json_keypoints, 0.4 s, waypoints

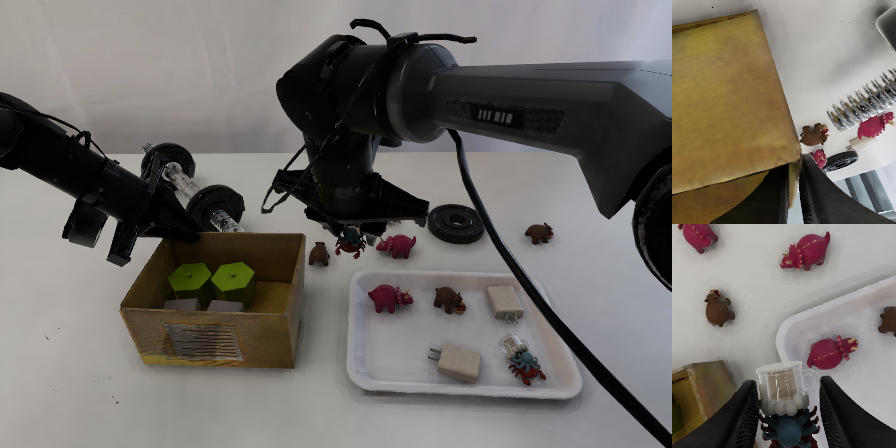R 405 -35 140, 40 -13 -91, -36 -93 -3, 35. L 458 184 95, 17 -66 -73, 96 -5 27, 6. Camera -8 -16 457, 80 1 -60, 0 -100 -1
{"right": {"points": [357.1, -19.4, 248.5, 415.1, -9.3, 140.3, 395.2, -60.6, 138.9]}, "left": {"points": [438.0, 262.7, 182.8, 470.8, 182.8, 98.5, 446.0, 184.2, 91.4]}}

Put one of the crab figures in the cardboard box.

{"right": {"points": [320.2, 96.4, 225.3, 385.0, 115.0, 122.8, 373.0, 65.4, 119.0]}, "left": {"points": [438.1, 262.5, 182.7, 468.6, 182.8, 97.7, 448.3, 184.0, 91.9]}}
